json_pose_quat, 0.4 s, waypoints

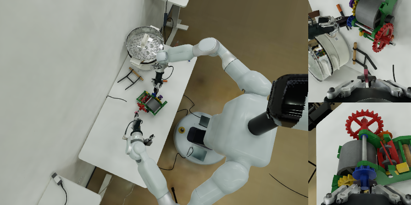R 518 -131 87, -12 79 -60, 78 -30 -55, 16. L 571 92 261, 39 -69 -61, 20 71 -68, 7. Camera 390 213 1336, 9 -21 -97, -93 -37 0
{"right": {"position": [0.518, -0.131, 0.087], "rotation": [0.424, -0.793, -0.412, -0.144], "gripper": 0.016}, "left": {"position": [0.571, 0.092, 0.261], "rotation": [0.224, 0.017, 0.897, -0.382], "gripper": 0.007}}

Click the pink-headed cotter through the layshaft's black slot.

{"right": {"rotation": [0.425, -0.793, -0.412, -0.144], "gripper": 0.000}, "left": {"position": [0.570, 0.064, 0.213], "rotation": [0.296, 0.115, 0.928, -0.197], "gripper": 0.000}}
